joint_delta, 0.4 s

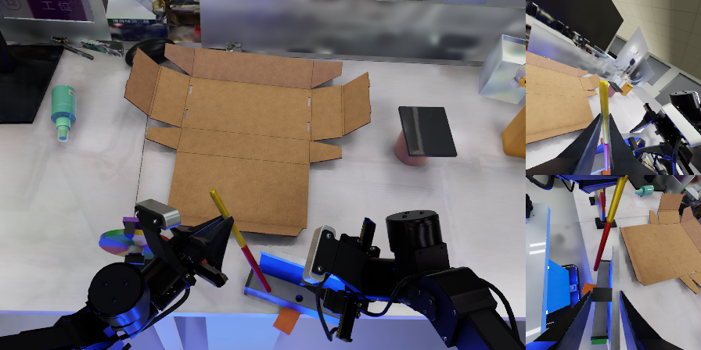R joints 18 70 48 -33 -34 -51, 255 -117 145, 26 67 -69, 96 -23 13, 38. L joints -48 79 26 56 -10 -33, 297 23 208, 79 -62 0, -51 -64 58, 10. Camera -4 -1 857, 51 -3 -86, 6 -100 7

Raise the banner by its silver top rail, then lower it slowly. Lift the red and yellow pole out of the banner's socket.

R500546399648503502462 L500501499502501499490
